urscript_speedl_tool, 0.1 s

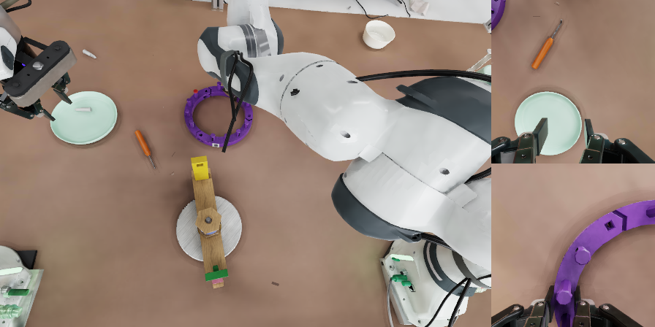R 40 690 541, 0 100 0, -53 0 -85, 25. L -358 497 324, 0 100 0, -43 0 -90, 47. Camera 706, 10 92 39, 99 -10 0

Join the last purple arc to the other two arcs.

speedl(in_tool([-0.006, 0.020, 0.001, 0.00, 0.00, 0.00]), a=5) # right
rq_move(254) # right
speedl(in_tool([0.000, 0.000, 0.000, 0.00, 0.00, 0.00]), a=5) # left
rq_move(120) # left
